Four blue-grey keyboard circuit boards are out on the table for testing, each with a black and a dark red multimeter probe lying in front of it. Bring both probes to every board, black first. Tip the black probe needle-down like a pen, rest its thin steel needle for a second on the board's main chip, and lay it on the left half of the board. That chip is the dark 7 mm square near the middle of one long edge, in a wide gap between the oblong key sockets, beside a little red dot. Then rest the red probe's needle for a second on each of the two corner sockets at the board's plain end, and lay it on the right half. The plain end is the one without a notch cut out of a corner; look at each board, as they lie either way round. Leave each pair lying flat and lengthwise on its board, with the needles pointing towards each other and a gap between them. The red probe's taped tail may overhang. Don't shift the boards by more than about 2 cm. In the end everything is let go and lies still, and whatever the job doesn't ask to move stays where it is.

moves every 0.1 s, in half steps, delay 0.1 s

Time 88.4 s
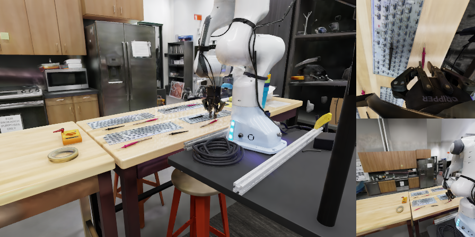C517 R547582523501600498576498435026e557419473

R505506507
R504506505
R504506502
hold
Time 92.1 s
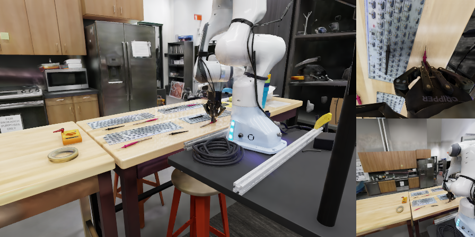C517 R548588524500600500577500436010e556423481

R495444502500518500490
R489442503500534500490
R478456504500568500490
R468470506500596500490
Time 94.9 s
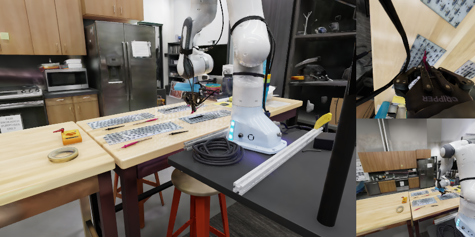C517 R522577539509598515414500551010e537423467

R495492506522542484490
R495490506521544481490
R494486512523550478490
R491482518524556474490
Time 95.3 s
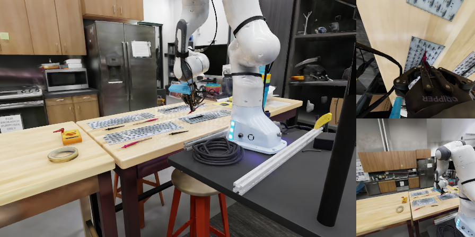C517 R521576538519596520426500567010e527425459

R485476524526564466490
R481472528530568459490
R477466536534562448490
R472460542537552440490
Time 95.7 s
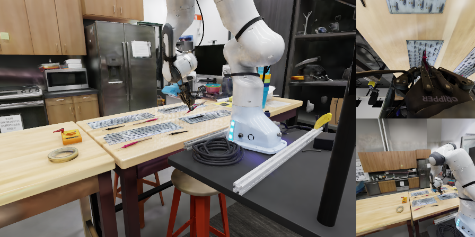C517 R518574538538591518449504586010e514433448

R474464543537534436490
R472472542536520438490
R482494536529510452490e422618460
R489510530524504465490e443594480
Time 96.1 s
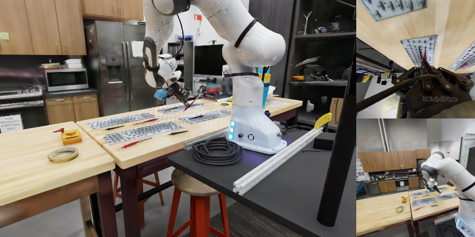C517 R514571541563575520465504594010e500448437

R498518526518502478490
R501522521512502486490
R500512518508504493490
R496506516506504496490
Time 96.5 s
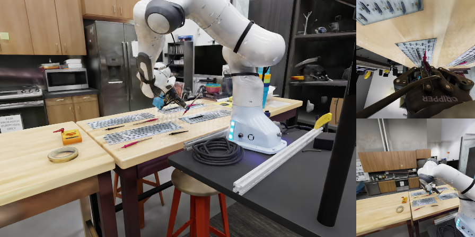C517 R514575543571566525465502594010e493460435

R494496512505504498490
R493494510506504501490
R492492507507504499490
R493492505507504499490
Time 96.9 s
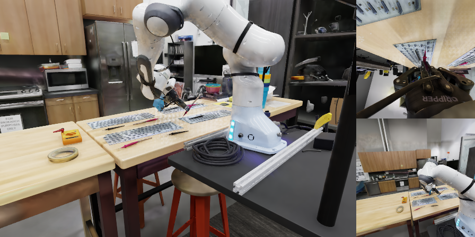C517 R514576544572565525466502594010e492461436

R493492505505504498490
R495492506505504498490
R495492506
R497494505
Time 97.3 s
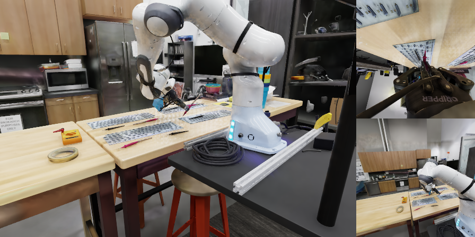C517 R514576544572565525467501594010e492461436

R500496504
hold
hold
hold
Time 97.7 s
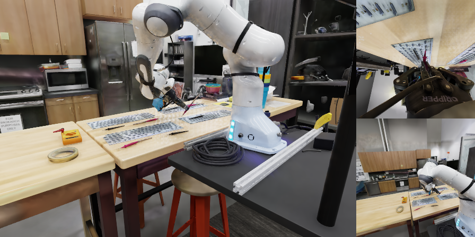C517 R513575545573564525467500595010e492461436

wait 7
R499502497
R498504495
R498506495
R498508495
R499508497
R499510497
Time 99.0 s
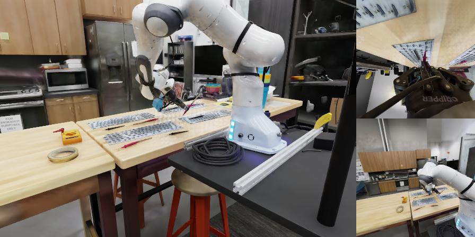C517 R513576544573564525467501594010e492461437

R500510500
R500510500
R501508503
R500508504
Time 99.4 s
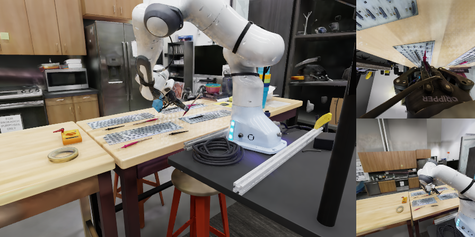C517 R513577544573563525467501594010e492462437

R500506504
R500506504
R500506504
R498504504
R498504504
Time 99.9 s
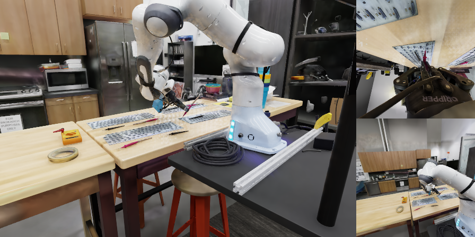C517 R513577544573564525468501595010e492462437

R498504504
R499504502
hold
hold
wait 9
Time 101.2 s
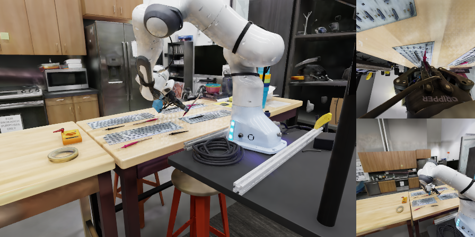C517 R513577544573564525468500595010e492462437

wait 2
R499498502
R499494502
R500482500
R500470500
R510468485
R521466468
R547472425
R569478392
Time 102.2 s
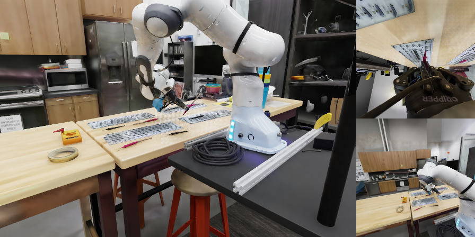C517 R514575544573563526468499595010e492461435

R578482374
R578484369
R561490399495500504490
R544494428495500506490
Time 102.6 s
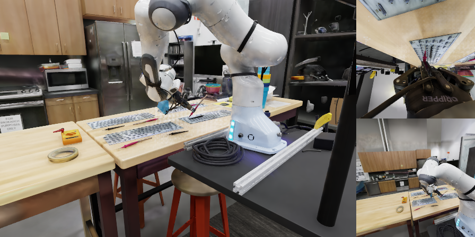C517 R523574530574562527466499594010e497458425

R526500457495502506490
R515504474493504505490
R510504480493504505490
R506504483494504504490
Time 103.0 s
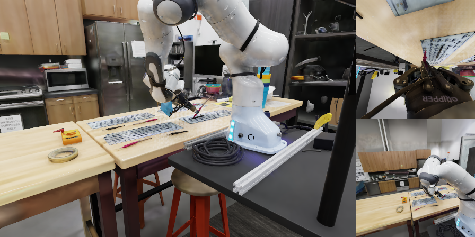C517 R526575525573562528466498594010e500455420

R506504483494504504490
R506502483494504504490
R506500483494504504490
R506500483494502504490
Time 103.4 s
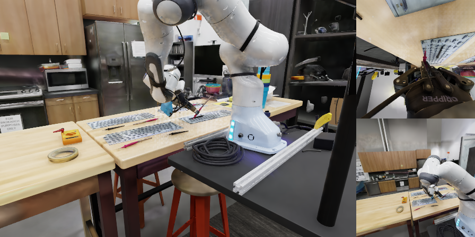C517 R527575525573563528466498594010e500455421

R506500483494502504490
R506500485494502504490
R504498488
R501498494
R503496499
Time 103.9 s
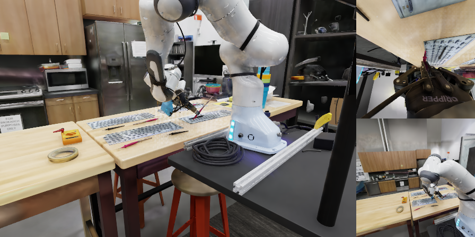C517 R527576523572565525467500595010e501453422

R503494504
R504494506
R501494507
R500496504
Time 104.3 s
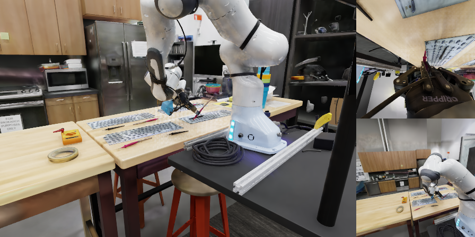C517 R527576523572565524467501594010e501451423

R500498504
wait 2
R499502502
R499504502
R501506503
R501508503
R501510503
R501512503
R501514503
R501514503
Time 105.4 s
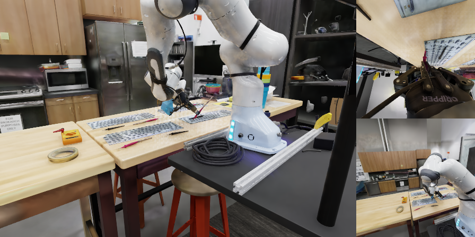C517 R527576523572565525467500594010e501451423

R501512503
R501512503
R501510503
R501510503
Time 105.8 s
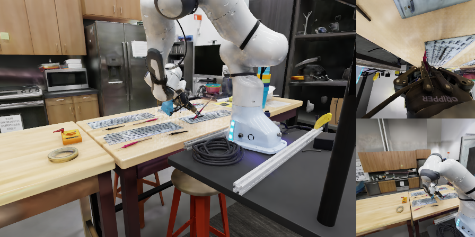C517 R527576523572565525467500594010e501451423

R500508504
R498506504
R496504503
R496502503
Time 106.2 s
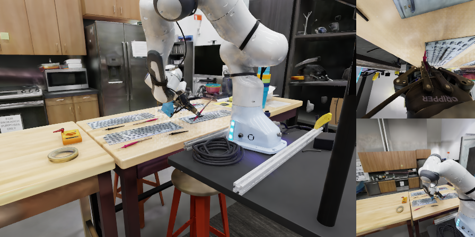C517 R528577523572564525466500594010e500453423

R495502502
R495502502
R495502502
R495502502
R495502502
R495502502
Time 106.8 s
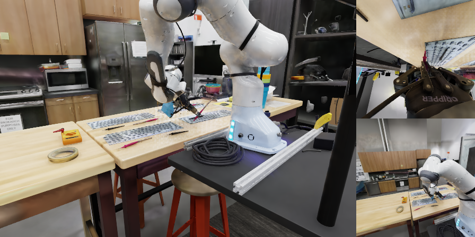C517 R528577523573564525467500594010e500453423

R495502502
R495502502
R495502502
R495502502
R495502502
R495502502
R495502502
R495502502
R495502502
R495502502
R495502502
R495502502
R495496502
R495490502
R495470502
R496448503
R513444518495496509490
R536446527490492515490
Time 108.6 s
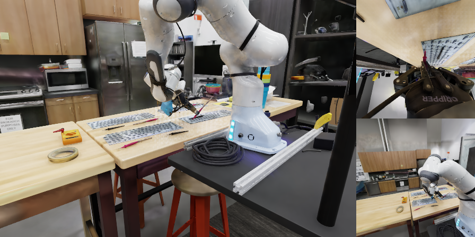C517 R526575526572565526467498594010e500453423

R564470546481488528490
R588494561475482541490
R595512560470482545490
R593524555467484546490
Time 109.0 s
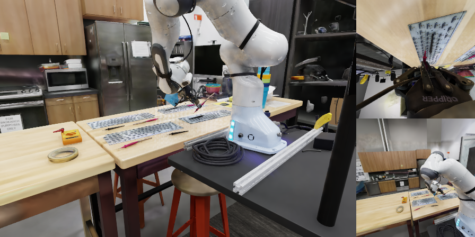C517 R532570538562572530462495592010e502448429

R576526541466484545490
R555526533468484544490
R537528524470484541490
R525528517473484540490
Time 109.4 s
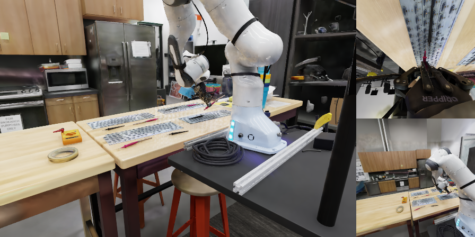C517 R547572550547585524458497591010e509438453

R516524517475482536490
R513518522478482534490
R512512524479482532490
R513508527482482531490
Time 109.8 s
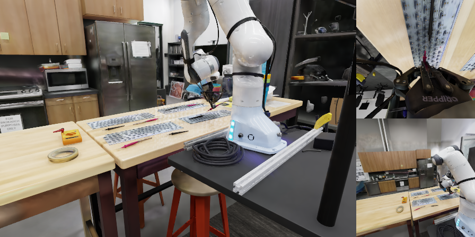C517 R553576556534592518455500589010e523432471

R515504528483482529490
R517502529483482529490
R517502524484484528490
R514502521483484525490
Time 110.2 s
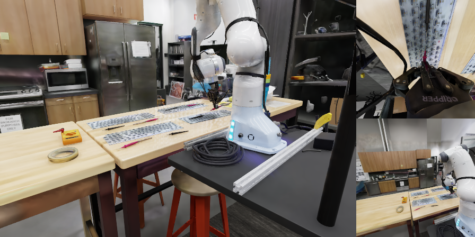C517 R558579563521597513451499587010e537430483

R512502515483484520490
R508502511484484519490
R503502504486486515490
R499504497486486513490
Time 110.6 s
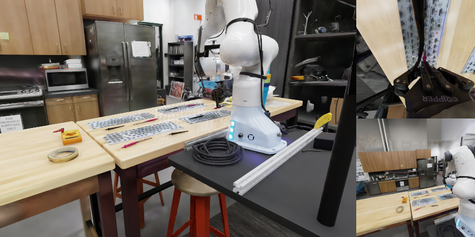C517 R563579570511599509448498585010e546430490

R495506488488488510490
R491510482490490506490
R489522478492490503490
R488532476493492501490
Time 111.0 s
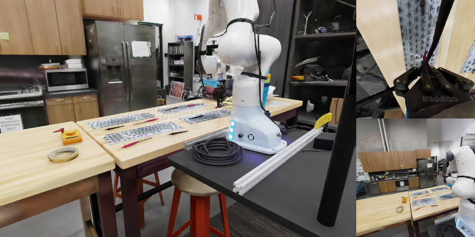C517 R564579572506600507446497584010e549430492

R490542475493492501490
R493546478494492499490
R496538482496492500490
R497530483496492498490
